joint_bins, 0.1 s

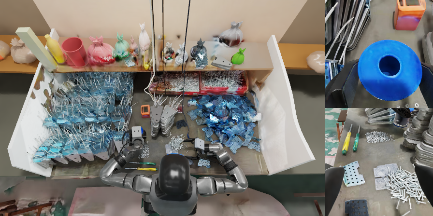R joints -15 -68 6 -28 50 17 59, 202 -64 117, 3 95 -31, 100 -4 -1, 81. L joints -21 73 -18 -34 -97 24 60, 307 206 82, 82 13 -56, 13 -99 -4, 61. Camera -107 45 1157, 47 2 -88, 4 -100 0

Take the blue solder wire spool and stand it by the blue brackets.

128 128 128 128 128 128 128 254 141 132 140 123 127 128 121 63
